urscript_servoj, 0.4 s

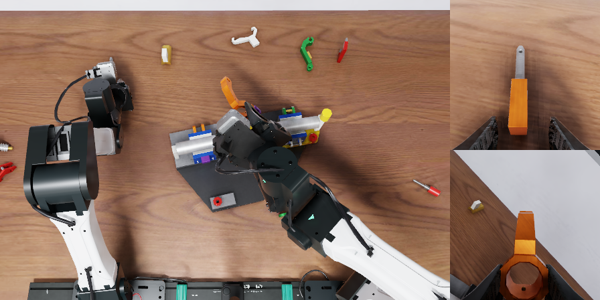R joints 46 71 44 12 25 -30, 329 -11 273, 91 33 -23, 40 -70 59, 30. L joints 7 128 58 40 -2 -2, 530 320 17, 86 13 -49, 16 -99 1, 38. Camera 41 24 908, 32 0 -95, 0 -100 0
servoj([0.8066, 1.2350, 0.7764, 0.2049, 0.4357, -0.5290]) # right
rq_move(175) # right
servoj([0.1200, 2.2289, 1.0064, 0.6948, -0.0327, -0.0411]) # left
rq_move(154) # left

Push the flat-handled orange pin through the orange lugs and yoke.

rq_move(255) # right
servoj([0.1206, 2.2594, 1.0455, 0.6823, -0.0500, -0.0341]) # left
rq_move(151) # left
